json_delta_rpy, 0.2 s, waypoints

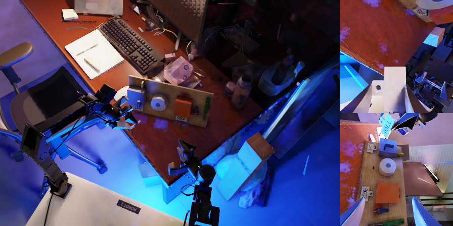R 318 -124 152, 58 81 -1, 6 -3 100, 68. L 337 105 145, 17 -67 -72, 36 -64 68, 44. Camera -153 -269 1244, 47 19 -86, 37 -93 0

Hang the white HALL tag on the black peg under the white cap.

{"right": {"position": {"x": -10.0, "y": -2.5, "z": -0.7}, "rotation": {"roll": -5.1, "pitch": -2.0, "yaw": 3.4}, "grip": 0.78}, "left": {"position": {"x": -14.7, "y": -20.8, "z": 6.3}, "rotation": {"roll": -3.7, "pitch": 6.4, "yaw": 0.8}, "grip": 0.00}}
